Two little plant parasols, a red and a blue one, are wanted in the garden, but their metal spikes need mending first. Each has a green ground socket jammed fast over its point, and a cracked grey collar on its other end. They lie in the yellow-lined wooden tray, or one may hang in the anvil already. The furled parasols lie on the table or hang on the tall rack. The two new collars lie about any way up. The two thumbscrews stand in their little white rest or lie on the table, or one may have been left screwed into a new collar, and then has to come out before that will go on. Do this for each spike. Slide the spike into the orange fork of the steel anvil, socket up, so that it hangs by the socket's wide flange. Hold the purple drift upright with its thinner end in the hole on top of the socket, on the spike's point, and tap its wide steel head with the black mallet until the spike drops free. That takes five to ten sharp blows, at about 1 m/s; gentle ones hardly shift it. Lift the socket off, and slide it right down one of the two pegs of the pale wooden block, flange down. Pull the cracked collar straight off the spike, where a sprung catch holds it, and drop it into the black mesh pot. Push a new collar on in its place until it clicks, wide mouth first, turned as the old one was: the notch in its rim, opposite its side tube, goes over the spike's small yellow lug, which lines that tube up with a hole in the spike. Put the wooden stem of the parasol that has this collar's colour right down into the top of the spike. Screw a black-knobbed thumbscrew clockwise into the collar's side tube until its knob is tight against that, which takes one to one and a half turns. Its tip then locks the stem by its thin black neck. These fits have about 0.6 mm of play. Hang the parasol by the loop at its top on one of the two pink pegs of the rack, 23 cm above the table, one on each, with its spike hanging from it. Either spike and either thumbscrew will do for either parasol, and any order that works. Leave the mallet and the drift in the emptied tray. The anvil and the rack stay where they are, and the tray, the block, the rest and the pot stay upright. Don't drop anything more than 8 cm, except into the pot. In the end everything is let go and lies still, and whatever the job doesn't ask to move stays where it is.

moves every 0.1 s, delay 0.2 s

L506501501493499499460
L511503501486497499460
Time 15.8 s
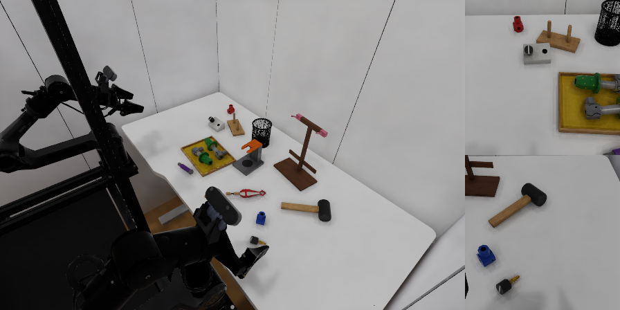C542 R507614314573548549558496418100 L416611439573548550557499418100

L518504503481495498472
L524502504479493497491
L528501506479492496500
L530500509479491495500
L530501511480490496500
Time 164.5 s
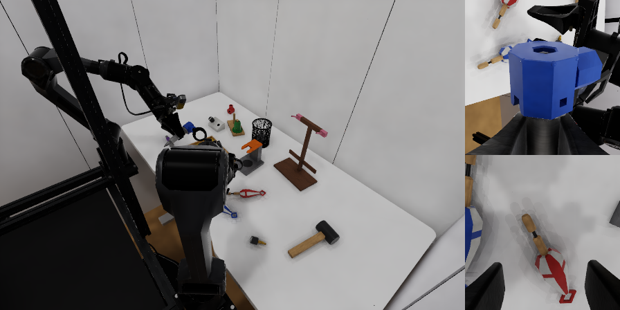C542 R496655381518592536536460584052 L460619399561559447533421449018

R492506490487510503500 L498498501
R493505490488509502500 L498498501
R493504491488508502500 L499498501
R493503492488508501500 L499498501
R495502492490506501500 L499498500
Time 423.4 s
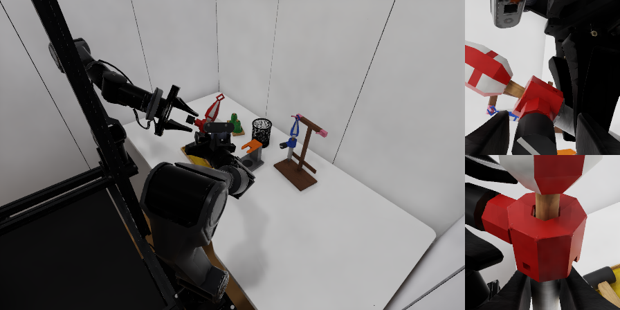C542 R475610391453507588585530543018 L473599388591538483458582461040

L499497503432473510500
L499497503432473510500
L499497503431473510500
L499497503453482507500
L499497502475491503500
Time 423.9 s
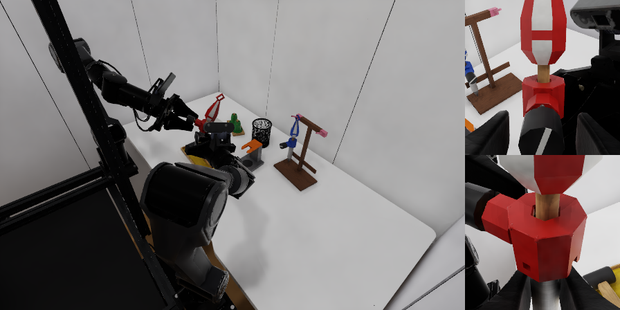C542 R475610391453507588585530543018 L474599389592536484484495401040

L499497502492497501500
L499497502496499500500
L499497502
L499497502
L499498502
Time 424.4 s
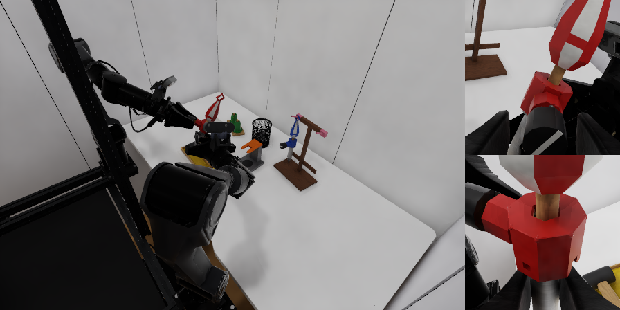C542 R475611391453507588585530543018 L474598389592535484497466406040

hold
hold
hold
hold
L500500500500500500460
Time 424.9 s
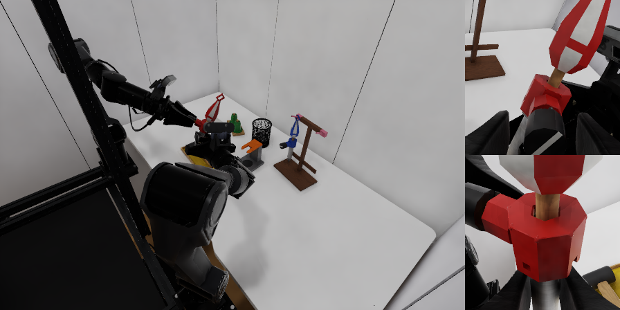C542 R475611391453507588585530543018 L473598389592535483497464407040

L500500500500500500460
L500500500500500500476
L501500500500500500479
L500500500500500500479
L500500500500500500479
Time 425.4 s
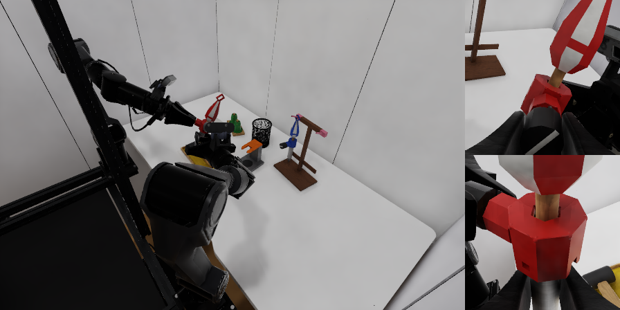C542 R475611391453507588585530543018 L473598389592535483497464407022

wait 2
L501500499501500506490
L502499498502501511490
L502499498523509506490
L502500499544518499490
L502501501558524493490
L502500500563526491490
L503500500564526490490
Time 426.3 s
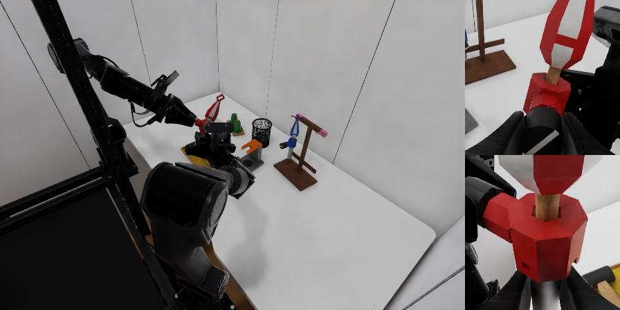C542 R475611391453507588585530543018 L473598389588544484487489401022

L503500501565526490490
L503500501565526490490
L502500500565527490490
L502500500566527490490
L502500500566526490490
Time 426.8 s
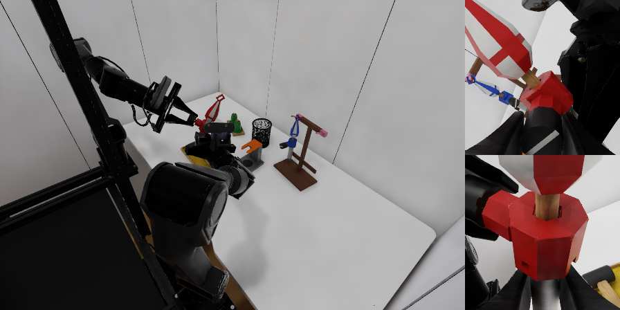C542 R475611391453508588585531543018 L474598389589544488458569440022

L503500500565526490490
L503500500565527489490
L503500500565527489490
L502499500565527489490
L502499499565527489490
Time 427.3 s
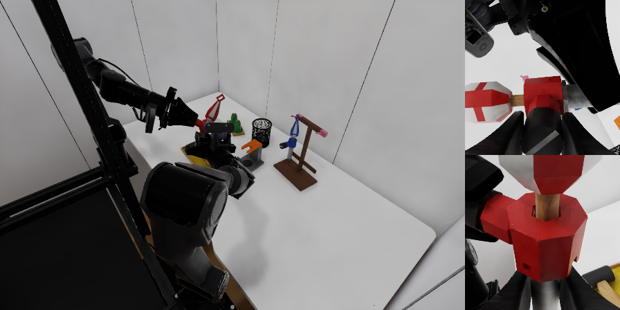C542 R475611391453508588585531543018 L474598389591541489465587533022

L502499499566527489490
L502499499554522491490
L502499500541517493490
L501499500533514494490
L501499500532514494490
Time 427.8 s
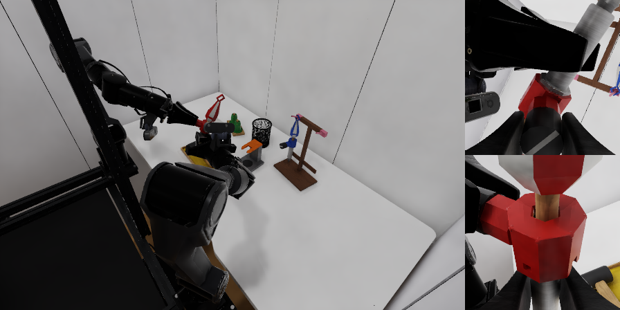C542 R476611391453508588585530543018 L474598389592538488498535594022

L501499500531513494490
L501499500530513495490
L501499500530512495490
L501499500530512495490
L501499500521508496490
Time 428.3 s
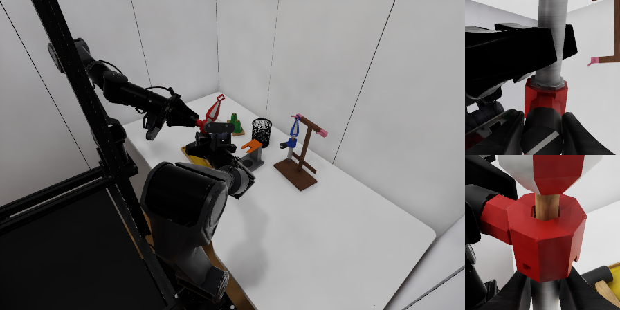C542 R476611391453508588585530543018 L475598389592537486517495598022

L500500500500500500490
L500500500500500500490
hold
hold
hold
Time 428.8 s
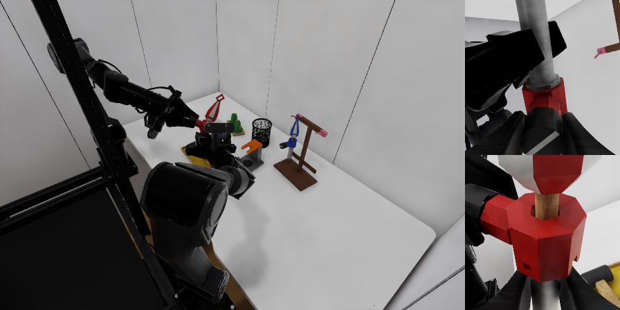C542 R476611391453508588585530543018 L474598389592537485523481595022

L500500500508503499490
L500500500514505497490
L500500500512504498490
L501500500508503498490
L501500501505502499490
L501500501504501499490
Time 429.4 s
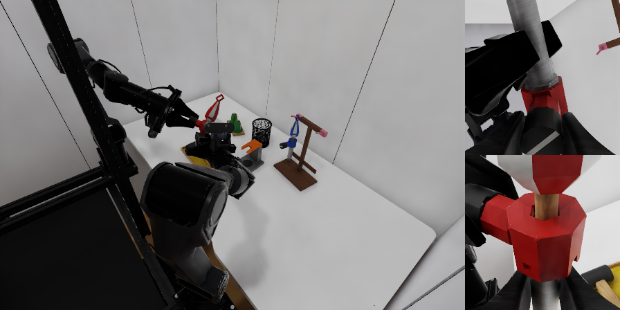C542 R476611391453508588585530543018 L474598389592537485526474593022

L500500500504501499490
L500500500503501499519
L501500501503500499519
L501500501502500499515
hold
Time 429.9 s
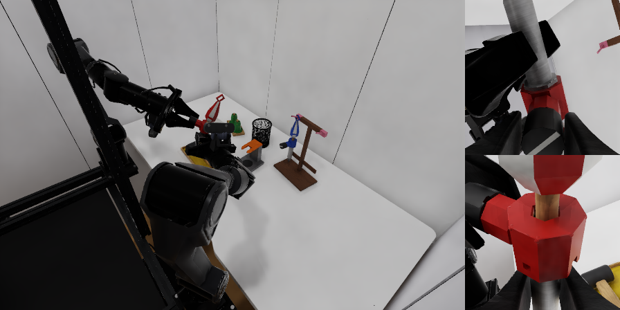C542 R476611391453508588585531543018 L474598389592537485527471592032

hold
hold
hold
R513504508502506499490 L495499501
R526508516504513501490 L489498501497499500500
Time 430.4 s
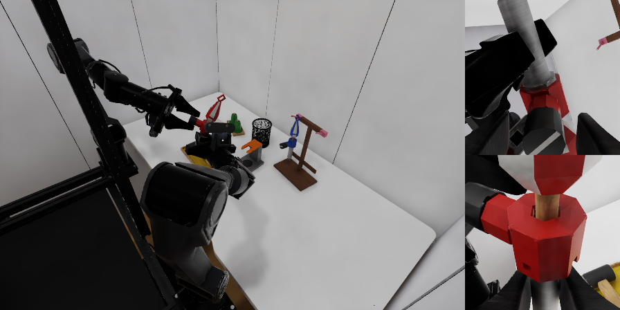C542 R476611391453508588585532542018 L475598389592536485527469591040

R525508515504513501490 L489497501
R530511515502516501490 L489496501
R537513517500520503490 L489496497
R529513512498515501490 L491497499
R531518510496516500490 L492497502
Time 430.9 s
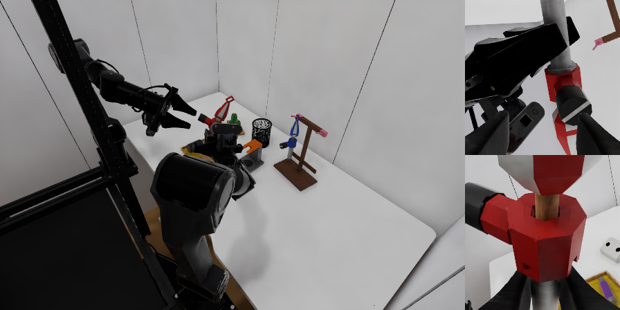C542 R484612397467502594590529532018 L472597389592535485526470592041

R534520509495518500490 L491497503500499499500
R528518507495515500490 L493498502
R530521506494516500490 L492497503
R532524505493517499490 L490495503
R525521503494513499490 L491495503
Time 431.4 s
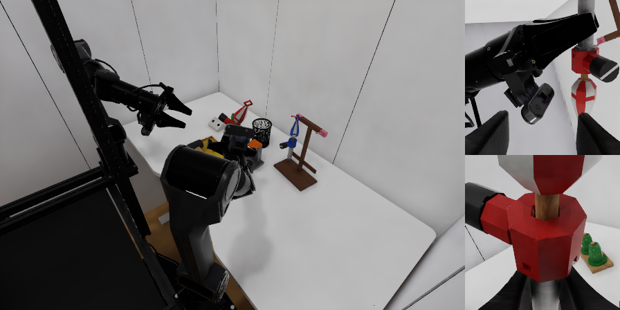C542 R498616402490503599595530509018 L469596389593535485526470592041

R528522501493515499490 L494498503
R531524501492516499490 L497500502
R525521500493513499490 L498501501
R527522499492514499490 L498500501
R530523499491516499490 L498500501
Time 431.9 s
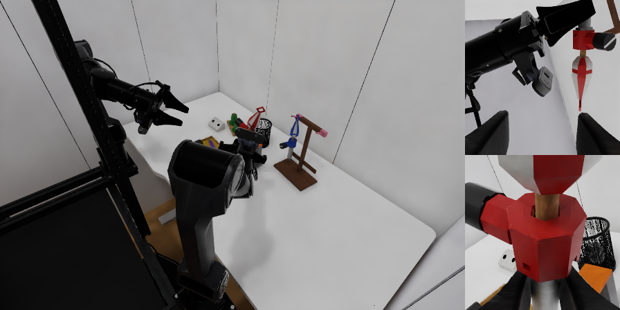C542 R510623403512509599595529485018 L467595390593534485525470592041

R523518499493512499490
R526519498492513499490
R529520497492515498490
R521515498493511498490
R524517496493512499490
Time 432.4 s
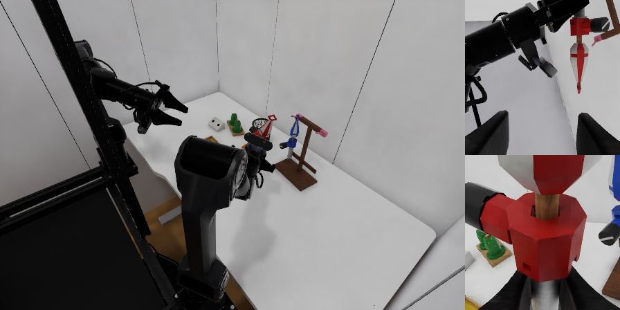C542 R522631401532518593590525464018 L466595390593534485525471592041

R528518495492514498490
R533521494490516497490
R536522493490518497490
R537521493490519497490
R537519493490519496490
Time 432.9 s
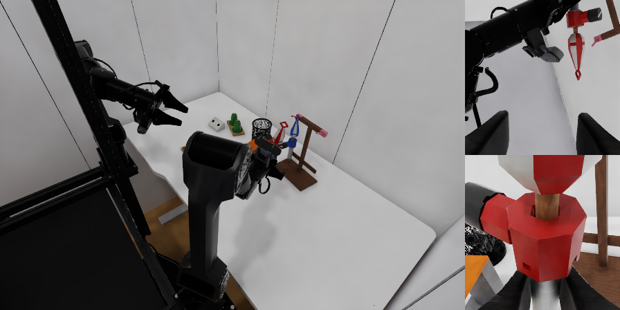C542 R535638399553526581580517442018 L466595390593534485525471592041

R537517494490519496490
R536515496491518496490
R524509498494512497490
R521507501496510498490
R520505503497509498490
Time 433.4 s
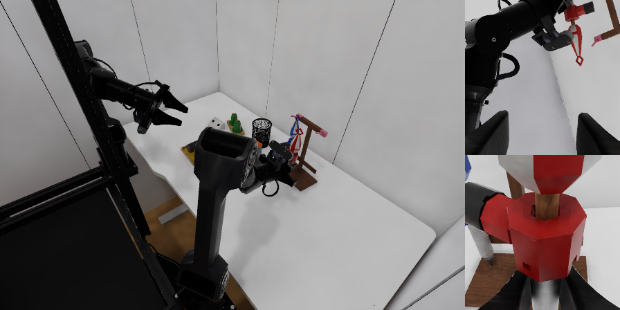C542 R551646395574532559561505421018 L466595390593534485525471592041

R521504504497509497490
R518503503498508498490
R513501502498506498490
R510501503499505499490
R509501504500504499490
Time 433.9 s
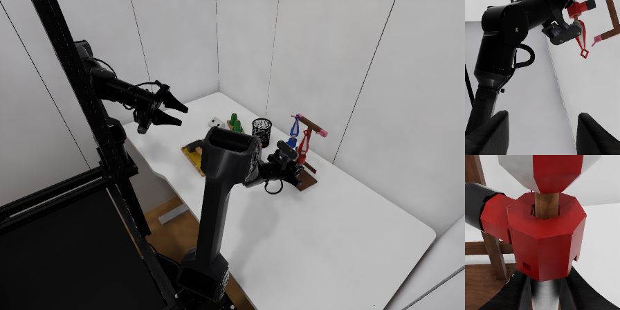C542 R558649396582534547550499413018 L466595390593534485525471592041

R509501505500504499490
R508500505500503499490
R508500506500503499490
R507500505500503500490
R505499504
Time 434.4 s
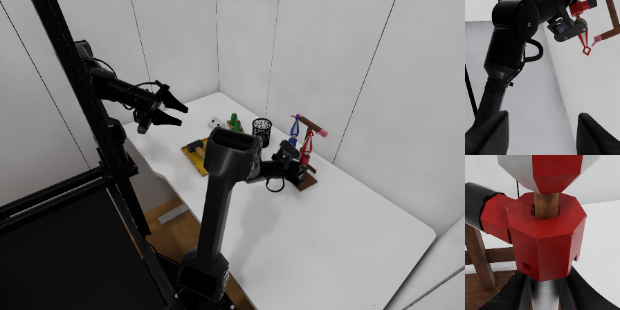C542 R562651397585534541544499410018 L466595390593534485525471592041

R503498503
R501498503
R500499503
R500499503
R500498503
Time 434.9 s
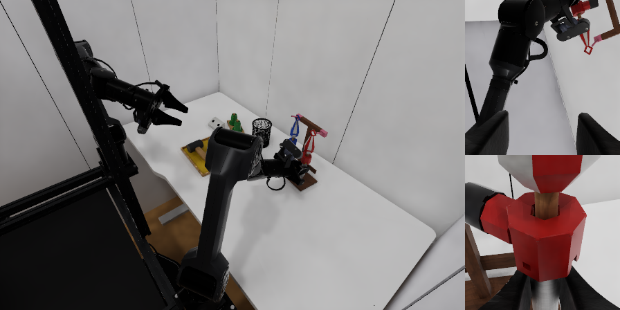C542 R563651397586534538541499409018 L466595390593534485525471592041

R500498502
R500499502
hold
hold
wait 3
R502501502
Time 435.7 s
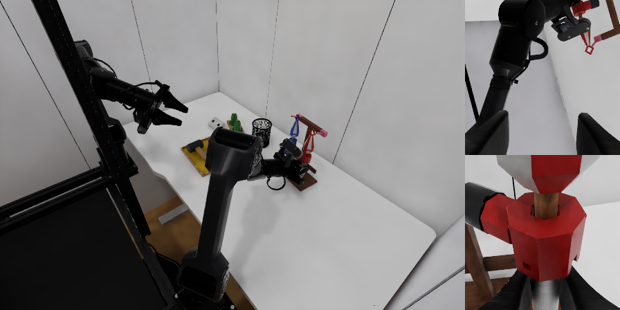C542 R563651398586534539542498409018 L466595390593534485525471592041

R504502504501500500490
R503503504
R503504503
R504504503
R505504504
R505504504
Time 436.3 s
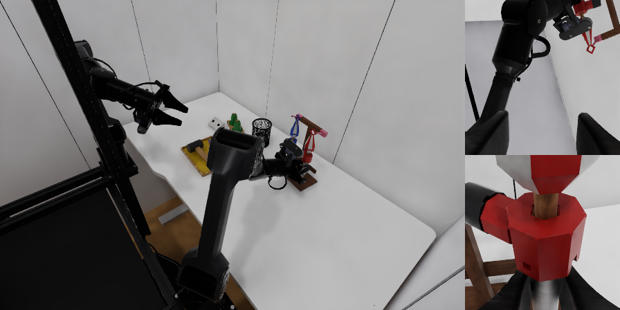C542 R565651399586533539542498409018 L466595390593534485525471592041

R505505504
R505505504
R505505504
R506505504
R506505504
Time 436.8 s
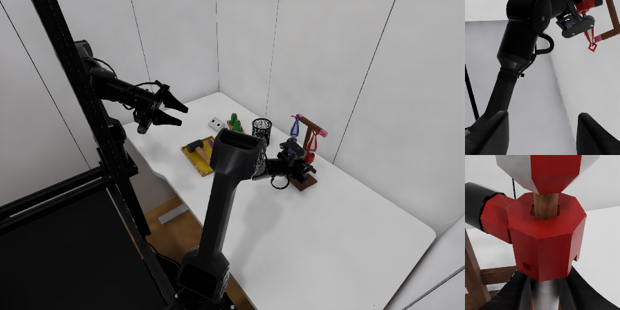C542 R567652401586533539542499409018 L466595390593534485525471592041

R506505504
R506505505
R506505505
R506505505
R505504504
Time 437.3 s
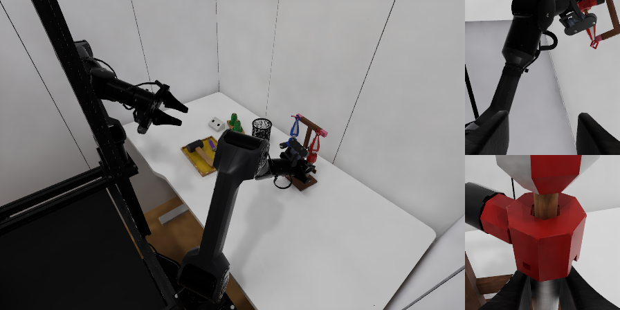C542 R570654402586533539542499409018 L466595390593534485525471592041

R503506502
R501508501
R500510501
R501510501
R501507501
